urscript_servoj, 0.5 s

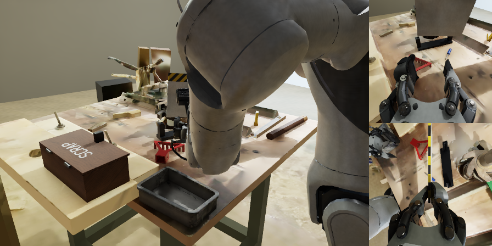R joints -21 -65 40 -99 -16 -1 81, 437 31 212, 15 62 -77, 89 -42 -16, 4. L joints 58 -1 -10 -123 30 11 36, 354 235 119, 80 -57 -18, -58 -82 0, 56. Camera -155 789 427, 64 -67 -37, -73 -69 0
servoj([-0.3707, -1.1388, 0.6987, -1.7266, -0.2739, -0.0190, 1.4172]) # right
rq_move(246) # right
servoj([1.0059, -0.0194, -0.1745, -2.1476, 0.5193, 0.1866, 0.6266]) # left
rq_move(137) # left

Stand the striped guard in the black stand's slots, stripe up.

servoj([-0.1185, -1.2320, 0.5137, -1.4840, -0.2385, -0.2078, 1.4349]) # right
rq_move(255) # right
rq_move(138) # left
